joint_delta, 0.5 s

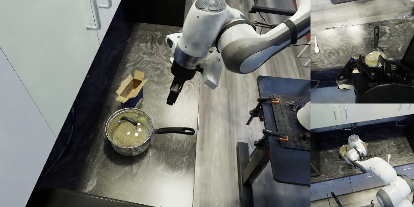R joints 10 12 7 -105 -6 128 30, 640 173 231, 20 0 -98, 19 98 4, 67. Camera 638 706 859, 7 -62 -78, -99 -12 0

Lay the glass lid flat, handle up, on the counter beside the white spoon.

R535626489655429500585501
